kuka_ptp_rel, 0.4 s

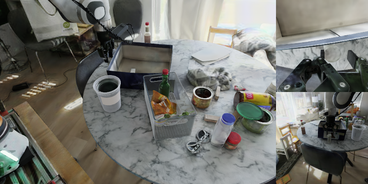R joints -9 26 21 -115 -13 139 -94, 586 115 93, -2 0 -100, -92 -39 2, 53. Camera 133 -579 569, 51 53 -68, 69 -73 -6

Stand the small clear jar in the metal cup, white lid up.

PTP_REL {A1 0.86, A2 -0.17, A3 -0.92, A4 -0.20, A5 0.42, A6 0.40, A7 -0.31}
GRIP(12.5)
